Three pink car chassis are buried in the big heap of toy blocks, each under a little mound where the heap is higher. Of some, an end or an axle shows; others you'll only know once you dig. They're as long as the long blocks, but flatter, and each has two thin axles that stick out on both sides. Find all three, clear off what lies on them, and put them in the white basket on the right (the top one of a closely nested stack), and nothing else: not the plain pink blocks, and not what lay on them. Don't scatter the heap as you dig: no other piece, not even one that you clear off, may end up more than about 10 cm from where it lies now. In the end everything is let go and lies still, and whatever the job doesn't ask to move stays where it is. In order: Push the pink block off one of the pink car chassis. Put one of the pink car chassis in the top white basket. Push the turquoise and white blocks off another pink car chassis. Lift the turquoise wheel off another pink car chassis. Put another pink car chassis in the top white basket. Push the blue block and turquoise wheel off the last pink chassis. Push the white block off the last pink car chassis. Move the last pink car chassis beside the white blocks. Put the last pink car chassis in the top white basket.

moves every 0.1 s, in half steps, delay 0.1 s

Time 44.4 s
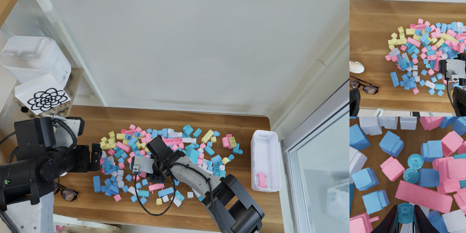C562 R468723308447585501501499600017 L433649305500587550600501499098

R499488502498498506490
R499490502498498506490
R499490502498498506490
R499490502498498506490
R499490502498498506490
R499490502
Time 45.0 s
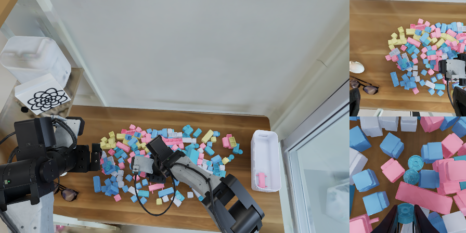C562 R468723307446584500500500600017 L433649305500587550600501499098

R500492503
R499492502
R499494502
R499494502
R500494503
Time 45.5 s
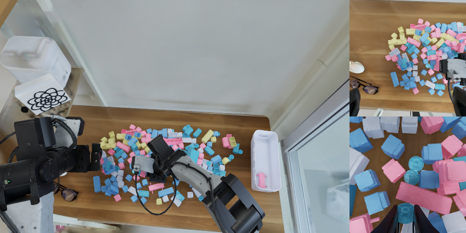C562 R468723308445583499500501600017 L433649305500587550600501499098

R500494503
R499494502
R499494502
R499496502
R499496502
R499496502
R499496502
R499496502
R499496502
R499496502
R499496502
R499496502
R499496502
R499496502
R501496506
R503494512
R504492518
R503492520
R500492514
R497496508
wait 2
